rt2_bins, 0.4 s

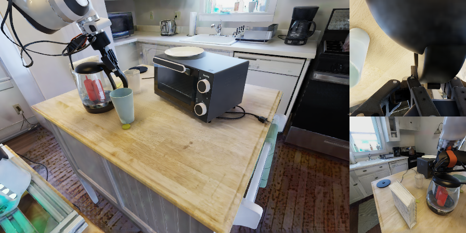R 512 49 156, 19 -23 -95, 75 66 -1, 33. Camera 33 -565 399, 69 47 -55, 54 -84 -4

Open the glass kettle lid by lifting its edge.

0 137 117 128 129 128 134 255
